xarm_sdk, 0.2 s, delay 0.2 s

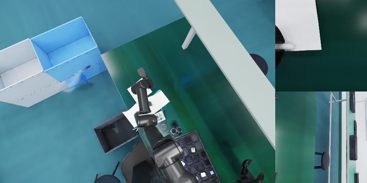R 585 -232 186, 95 13 -28, 13 -99 -2, 105. L 202 714 55, 11 19 -97, 99 2 12, 9. Camera -68 382 1473, 11 21 -97, 88 -47 0
right.set_servo_cartesian([585.4, -232.4, 186.1, -175.1, -73.5, 2.5])
right.set_gripper_position(850)
left.set_servo_cartesian([202.3, 714.4, 55.4, 173.1, -11.0, 92.4])
left.set_gripper_position(70)

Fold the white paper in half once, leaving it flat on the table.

left.set_servo_cartesian([133.8, 714.2, 97.5, 164.0, -11.5, 97.3])
left.set_gripper_position(0)
